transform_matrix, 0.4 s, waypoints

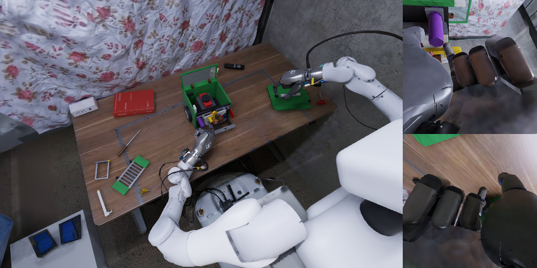R 459 -328 191, 0 0 -100, -98 -18 0, 29, tips -63 -142 232, -62 -181 230, -25 -142 141, -5 -144 132, 11 -151 128. L 515 89 114, 97 -21 -12, -5 -67 74, 35, tips -70 142 217, -73 188 220, -35 149 126, -22 154 116, -3 163 109. Camera 30 341 963, 46 -23 -86, -45 -89 0
right matrix: 0.180 -0.984 0.002 0.459 -0.984 -0.180 -0.001 -0.328 0.002 -0.002 -1.000 0.191; gripper: 0.029; thumb: -0.063 -0.142 0.232; index: -0.062 -0.181 0.230; middle: -0.025 -0.142 0.141; ring: -0.005 -0.144 0.132; little: 0.011 -0.151 0.128
left matrix: 0.237 -0.051 0.970 0.515 0.715 -0.667 -0.210 0.089 0.658 0.743 -0.121 0.114; gripper: 0.035; thumb: -0.070 0.142 0.217; index: -0.073 0.188 0.220; middle: -0.035 0.149 0.126; ring: -0.022 0.154 0.116; little: -0.003 0.163 0.109

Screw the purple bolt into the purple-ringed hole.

right matrix: 0.180 -0.984 0.002 0.459 -0.984 -0.180 -0.001 -0.328 0.001 -0.002 -1.000 0.191; gripper: 0.030; thumb: -0.063 -0.143 0.232; index: -0.062 -0.180 0.230
left matrix: 0.234 -0.052 0.971 0.522 0.715 -0.667 -0.208 0.088 0.658 0.743 -0.119 0.113; gripper: 0.034
